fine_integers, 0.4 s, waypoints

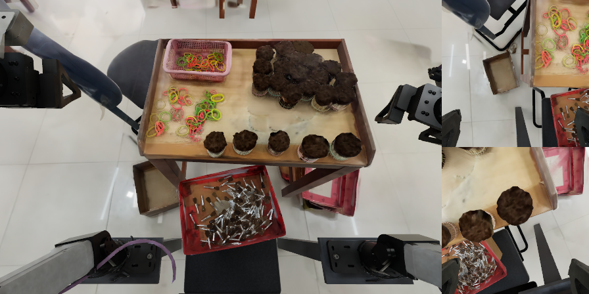R 249 -311 223, 24 -2 -97, -41 -91 -8, 85. L 272 348 298, 45 -1 -89, 0 -100 2, 90. Camera 56 52 578, 38 0 -92, 0 -100 0
24929,-31062,22260,-30118,6666,-3760,8479,27231,34836,29803,30408,27,7251,8960

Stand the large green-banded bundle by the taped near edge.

24731,-30853,23151,-29842,6648,-4074,8492,27230,34847,29815,30401,55,7258,8960
